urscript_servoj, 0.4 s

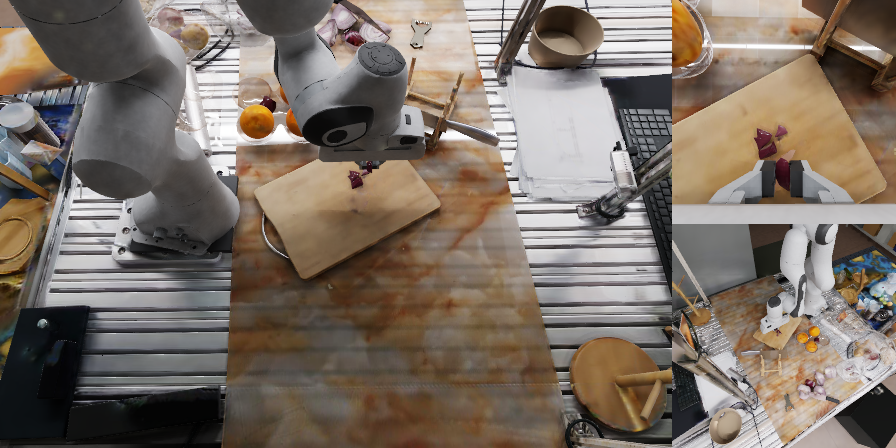R joints -4 7 14 -164 -11 170 -26, 76 -341 86, 0 0 -100, 2 -100 0, 11. Camera -375 -280 827, 40 1 -92, 0 -100 -1
servoj([-0.0743, 0.1210, 0.2454, -2.8602, -0.1895, 2.9733, -0.4522])
rq_move(218)

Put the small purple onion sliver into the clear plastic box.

servoj([-0.0264, 0.0727, 0.2638, -2.8995, -0.1658, 2.9621, -0.3189])
rq_move(215)
